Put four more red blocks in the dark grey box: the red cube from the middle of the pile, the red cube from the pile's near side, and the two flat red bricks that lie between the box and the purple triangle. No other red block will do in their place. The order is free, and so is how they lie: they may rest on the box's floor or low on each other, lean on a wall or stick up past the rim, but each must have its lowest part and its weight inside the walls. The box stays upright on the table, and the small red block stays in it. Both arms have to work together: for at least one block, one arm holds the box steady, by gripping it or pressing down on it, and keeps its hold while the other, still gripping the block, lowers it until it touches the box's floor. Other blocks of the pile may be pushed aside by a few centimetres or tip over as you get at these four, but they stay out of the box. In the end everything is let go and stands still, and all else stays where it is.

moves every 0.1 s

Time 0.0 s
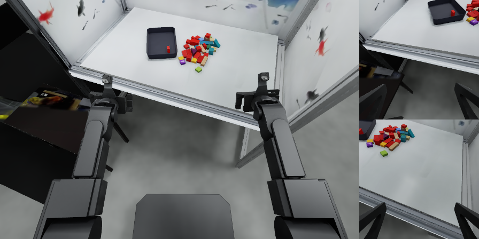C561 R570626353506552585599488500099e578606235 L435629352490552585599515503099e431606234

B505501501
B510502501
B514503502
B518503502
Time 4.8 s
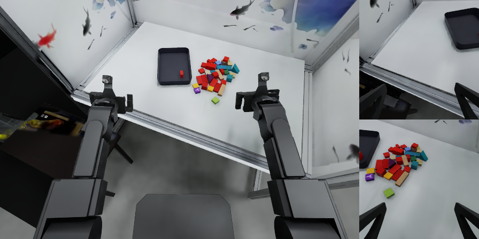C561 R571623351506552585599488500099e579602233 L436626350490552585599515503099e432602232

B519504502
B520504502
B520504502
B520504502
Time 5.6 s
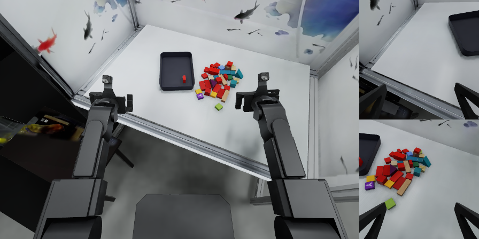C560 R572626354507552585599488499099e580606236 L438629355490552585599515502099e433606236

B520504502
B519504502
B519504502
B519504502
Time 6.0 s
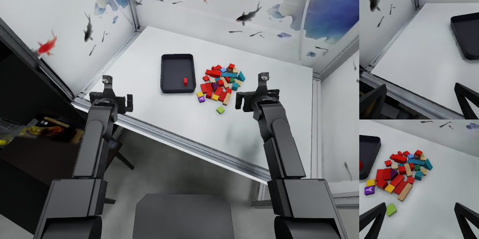C560 R570627353507552585599488499099e577607235 L435630354490552585599515502099e431607236

B520504502
B520504502
B520505502
B520505502
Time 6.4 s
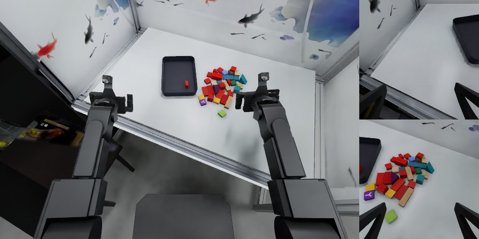C561 R571629353507552585599488500099e578609235 L436632353490552585599515502099e432609234

B520505502
B520504502
B520504502
B520504502
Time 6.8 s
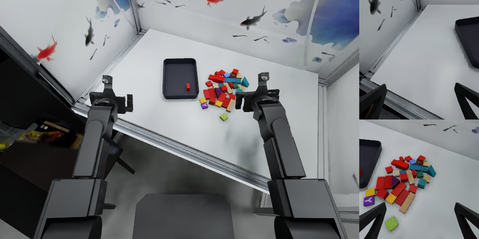C561 R571626354506552585599488500099e580606236 L437629353490552585599515503099e433606235

B519504502
B519504502
B519504502
B520505502
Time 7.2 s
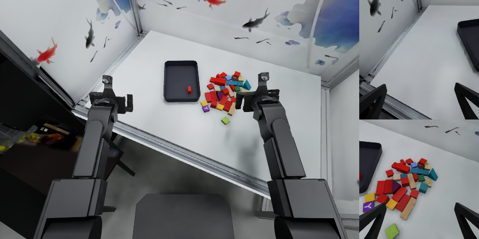C560 R570627354506552585599488500099e578607236 L435630354490552585599515503099e431607236

B520505502
B520505502
B520504502
B520504502
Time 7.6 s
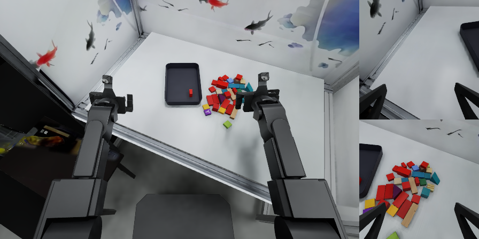C561 R571628351507552585599488499099e578608232 L437631351491552585599515502099e432608233

B520504502
B520504502
B520504501
B520504502
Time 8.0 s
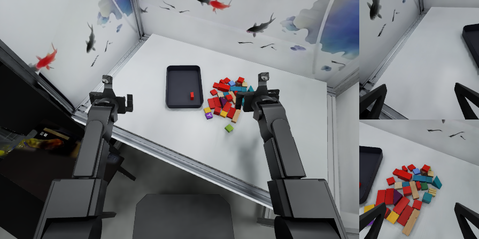C561 R575626349507552585599488499099e581606231 L440629350491552585599515502099e435606232

B519504502
B519505502
B519505502
B519505502
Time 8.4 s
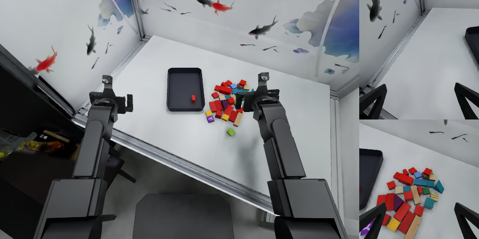C561 R572627353507552585599488500099e580607235 L438630353490552585599515503099e434607235

B520504502
B520504502
B520504502
B520504502
